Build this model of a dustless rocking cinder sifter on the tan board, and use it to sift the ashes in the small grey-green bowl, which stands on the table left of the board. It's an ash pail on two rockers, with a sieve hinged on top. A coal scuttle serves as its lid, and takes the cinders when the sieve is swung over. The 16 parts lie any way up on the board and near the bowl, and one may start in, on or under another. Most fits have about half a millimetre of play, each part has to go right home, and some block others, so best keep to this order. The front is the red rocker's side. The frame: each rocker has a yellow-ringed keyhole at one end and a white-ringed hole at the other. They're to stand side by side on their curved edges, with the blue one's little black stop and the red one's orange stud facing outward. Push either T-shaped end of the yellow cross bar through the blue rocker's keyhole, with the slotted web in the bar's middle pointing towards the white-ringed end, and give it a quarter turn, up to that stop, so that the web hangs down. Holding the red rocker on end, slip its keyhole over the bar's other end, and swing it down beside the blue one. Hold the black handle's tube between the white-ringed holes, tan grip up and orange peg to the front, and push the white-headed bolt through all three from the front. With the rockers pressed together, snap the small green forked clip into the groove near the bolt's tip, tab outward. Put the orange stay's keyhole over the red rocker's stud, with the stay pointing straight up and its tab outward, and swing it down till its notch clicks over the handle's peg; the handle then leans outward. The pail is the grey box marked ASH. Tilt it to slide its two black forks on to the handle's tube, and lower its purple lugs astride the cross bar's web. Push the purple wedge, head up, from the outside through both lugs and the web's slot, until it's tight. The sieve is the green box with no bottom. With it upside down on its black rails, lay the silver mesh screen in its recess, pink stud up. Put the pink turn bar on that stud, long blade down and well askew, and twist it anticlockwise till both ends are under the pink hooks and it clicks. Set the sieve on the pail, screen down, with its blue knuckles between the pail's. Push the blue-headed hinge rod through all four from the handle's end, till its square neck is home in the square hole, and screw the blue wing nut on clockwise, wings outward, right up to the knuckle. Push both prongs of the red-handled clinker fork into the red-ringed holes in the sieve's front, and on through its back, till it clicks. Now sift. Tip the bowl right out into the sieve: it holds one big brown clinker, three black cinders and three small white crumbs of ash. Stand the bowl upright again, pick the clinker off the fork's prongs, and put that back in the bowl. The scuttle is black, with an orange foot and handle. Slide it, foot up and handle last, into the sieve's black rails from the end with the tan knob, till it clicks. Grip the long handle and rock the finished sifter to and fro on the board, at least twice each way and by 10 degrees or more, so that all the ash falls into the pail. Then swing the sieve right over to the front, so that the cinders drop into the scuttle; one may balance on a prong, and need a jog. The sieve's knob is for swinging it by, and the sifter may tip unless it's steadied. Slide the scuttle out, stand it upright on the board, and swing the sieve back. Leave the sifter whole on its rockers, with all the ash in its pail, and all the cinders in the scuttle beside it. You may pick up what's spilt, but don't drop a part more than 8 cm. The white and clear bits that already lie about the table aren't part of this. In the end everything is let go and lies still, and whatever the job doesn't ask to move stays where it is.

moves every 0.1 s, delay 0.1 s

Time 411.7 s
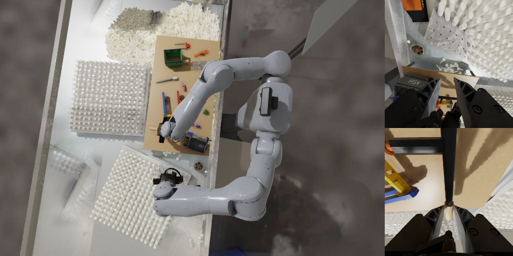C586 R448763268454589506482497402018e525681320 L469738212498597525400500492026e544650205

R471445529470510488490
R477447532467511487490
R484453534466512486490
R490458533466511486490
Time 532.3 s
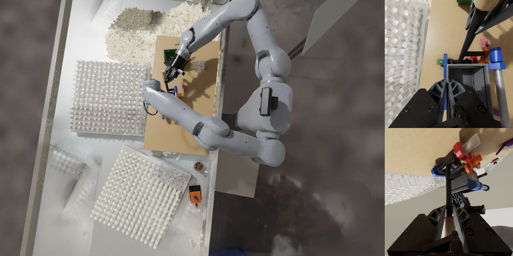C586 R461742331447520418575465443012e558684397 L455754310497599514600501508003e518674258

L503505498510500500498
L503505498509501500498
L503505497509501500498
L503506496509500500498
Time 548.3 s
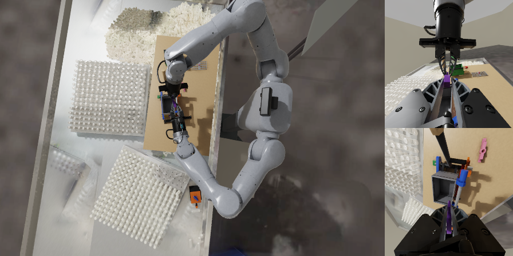C586 R473735307487591461596522519005e548652366 L475731302477514596596521519015e534684188

L501499500500500500491
L501500500500500500491
L501500500500500500491
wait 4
R500500500500500500519
R500500500500500500519
R501500500500500500514
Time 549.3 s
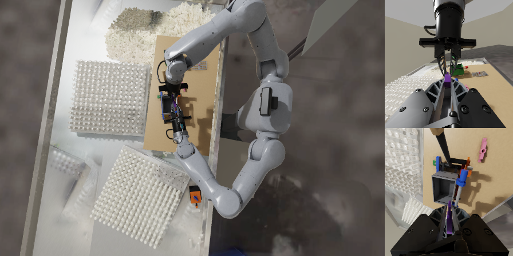C586 R473735307487591461596522519008e548652366 L474731302477514596596521520010e534683188

hold
hold
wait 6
R501490505
R502480509
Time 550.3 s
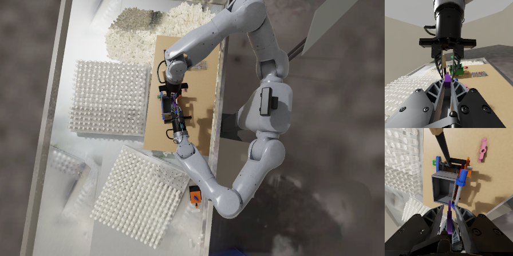C586 R473734307487591461596522519022e549652366 L475731302477514596596521520010e535683188

R501474511 L498497489500501499491
R501475511 L496494477499501498491
R500485506 L489496458498500496491
R498494502 L488500446497501494491
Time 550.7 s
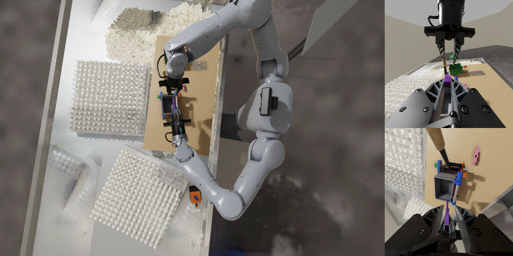C586 R474726310487591461596522519022e552650368 L474730296480516597597519517010e537684185

L484517443496501493491
L485531447496502492491
L488551463495502491491
L489563478495502491491
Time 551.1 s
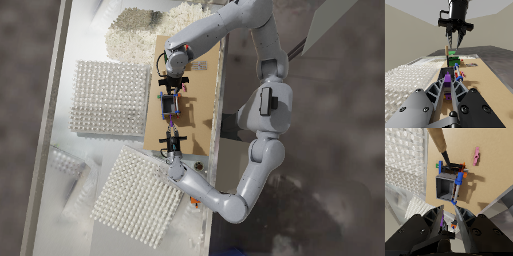C586 R474725311487591461596522519022e553650368 L470735277486522597599511512010e541686181

L496563496496503492491
L498557505497502494491
L501541510498502496491
L501529510498501497491
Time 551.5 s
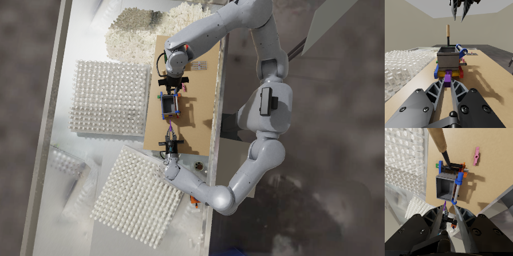C586 R474725311487591461596522519022e553650368 L467758272490528596600503510010e532693188

L500514506e490500511
L501505503e494496508
L501502501
hold
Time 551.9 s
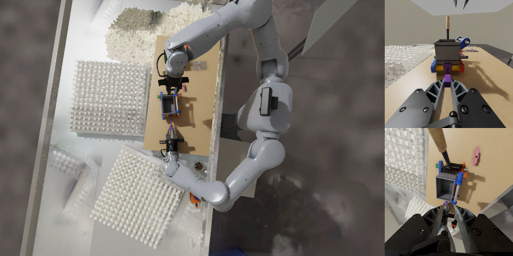C586 R474725311487591461596522519022e553650368 L467765273491529595600500509010e528694192

L500500502
L500500502
L500500502
L500500502
L500500502
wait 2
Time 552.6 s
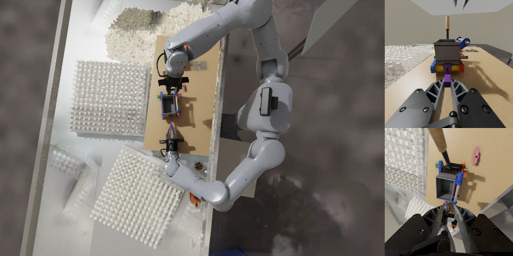C586 R474725311487591461596522519022e553650368 L467765274492530595600500509010e527694192

hold
R500502497499506499500
R500505495498513499500
R500509491497521499500
R500510488496528498500
R502512485495532498500
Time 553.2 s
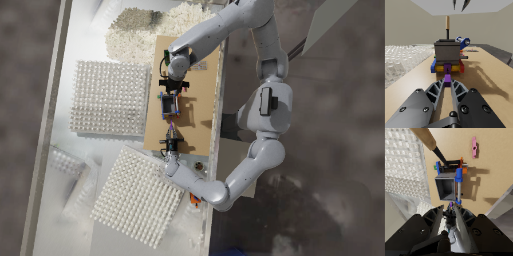C586 R473728308478590461598521493022e553649368 L467765274492529595600500509010e527694193

R502513483494533498500
R503514484494533498500
R503515484495533497500
R503515483495533497500e493492478
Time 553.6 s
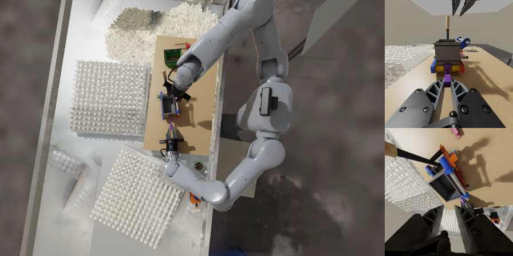C586 R472732302462587468582515444022e553649368 L467765274492529595600500509010e527694193

R503515482495533498500e493488467
R502515484497533498500
R502515484497533498500
R501512484497528498500
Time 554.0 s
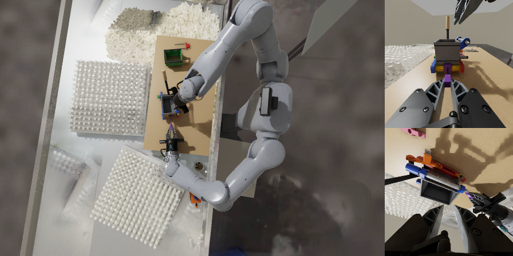C586 R472737297454586480549506413022e550647358 L467765274492529595600500509010e527694193

R500511486497524498500
R499508490498518499500
R500506492499512500500
R500503495500505500500
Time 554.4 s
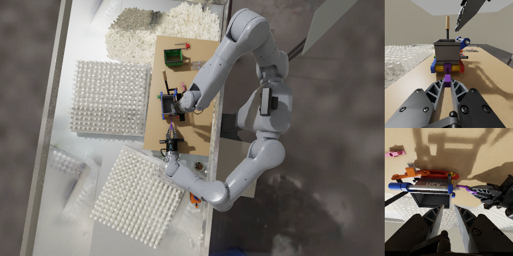C586 R471742291451587494511500401022e546646346 L467765274492529595600500509010e527694193

R501501497
hold
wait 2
R495509499
R489519499500500499500
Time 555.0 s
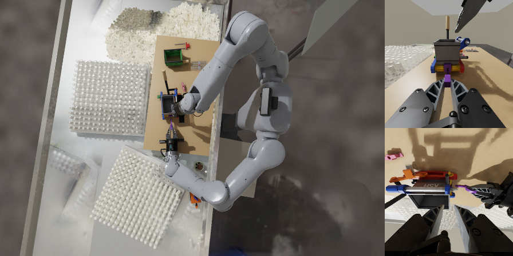C586 R471743290451587496509500400022e545647344 L467765274492529595600500509010e527694193

R487525500
R488524500
R491518500
R494513500
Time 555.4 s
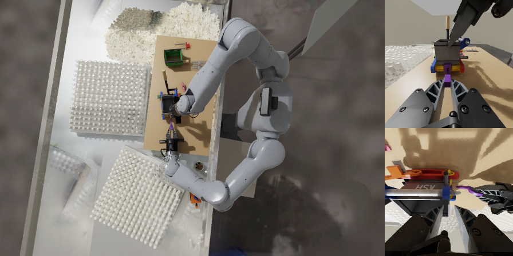C586 R467751290451587496509500400022e540651342 L467765274492529595600500509010e527694193

R496506501
R499503501
hold
hold
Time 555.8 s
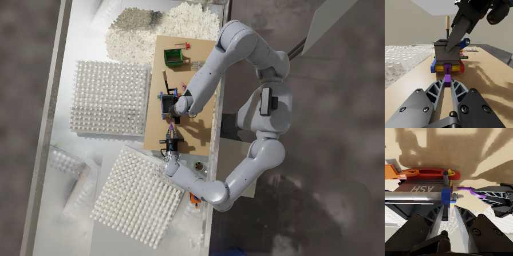C586 R465753290451587496509500400022e539653341 L467765274492529595600500509010e527694193

hold
R499500500500500499478
R500500500500500499478
R499500500500500500491
hold
